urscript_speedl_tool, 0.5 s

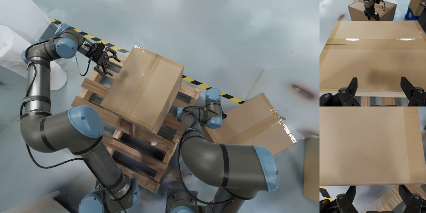R 266 1136 171, 14 95 -27, -88 0 -47, 88. L -295 894 426, 62 72 -30, -43 0 -90, 88. Camera 1326, -5 97 22, 100 6 0

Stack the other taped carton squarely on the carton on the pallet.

speedl(in_tool([0.033, 0.008, 0.010, 0.02, 0.00, -0.06]), a=5) # right
rq_move(0) # right
speedl(in_tool([0.000, 0.000, 0.000, 0.00, 0.00, 0.00]), a=5) # left
rq_move(0) # left
